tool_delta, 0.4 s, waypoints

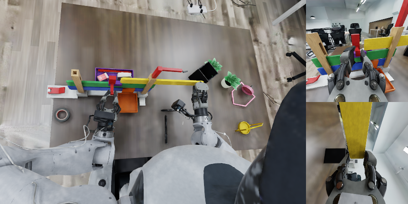R 396 689 279, -6 -1 100, 0 -100 -1, 43. L 15 693 214, 11 -25 96, 99 4 -10, 13. Camera 875, 25 94 25, 97 -26 0

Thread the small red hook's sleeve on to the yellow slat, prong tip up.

R500500500500500500457 L488509503500500500487
